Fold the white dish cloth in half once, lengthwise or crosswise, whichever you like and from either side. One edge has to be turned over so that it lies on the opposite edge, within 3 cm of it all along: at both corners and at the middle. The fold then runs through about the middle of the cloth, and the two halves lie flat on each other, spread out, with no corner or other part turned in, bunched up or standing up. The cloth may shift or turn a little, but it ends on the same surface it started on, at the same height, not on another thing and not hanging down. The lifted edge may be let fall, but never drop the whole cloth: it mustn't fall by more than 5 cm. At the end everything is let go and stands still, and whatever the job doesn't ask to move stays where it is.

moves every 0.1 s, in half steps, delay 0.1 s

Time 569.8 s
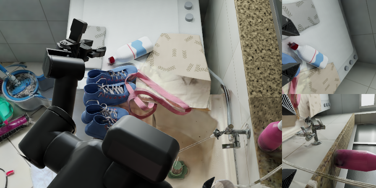C563 R566791318542528586590497457103e500736196 L447807461539567563586496450058e422783346

L447526542497482502490
L449528543497484502484e498490526
L449530543497484502486e497490527
L445532541497482502490
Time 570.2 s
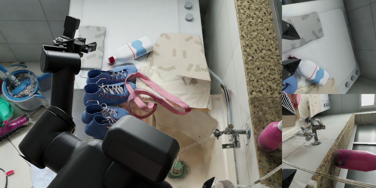C563 R566791318542528586590497457103e500736196 L436813470530570565592497461040e423781350

L451536539498482501495
L454538539497482500500
L458542537496484501500
L462544536496484501500e502486530
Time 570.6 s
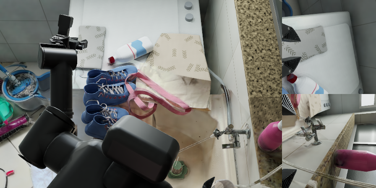C563 R566791318542528586590497457103e500736196 L425821477520571567596499473033e425780355

L464548535496482501500
L460550533497482502500
L472554529498484501500
L480556524497486500500
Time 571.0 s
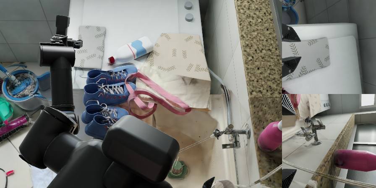C563 R566791318542528586590497457103e500736196 L417832484510573567599500485033e426777361

L487554519496488498500
L491538516497492500500
L494528512
L497526509e487492509
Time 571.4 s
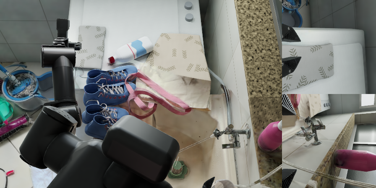C563 R566791318542528586590497457103e500736196 L414842487505575566600501492033e428774365

L496526505e485494506
L494522502
L494520499
L498516501
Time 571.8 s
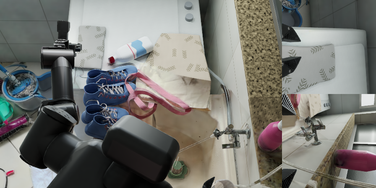C563 R566791318542528586590497457103e500736196 L413847488505575566600500492033e426773367

L499510506
L501510504
L501510504
L501508504
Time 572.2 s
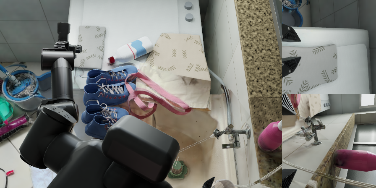C563 R566791318542528586590497457103e500736196 L413850489505575566600500492033e426772368

hold
L500498503
L500496503
L501496502
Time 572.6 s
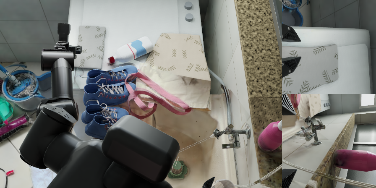C563 R566791318542528586590497457103e500736196 L413850489505575566600500492033e425772369

hold
hold
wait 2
L499506498500498500500
L498510497500496500500
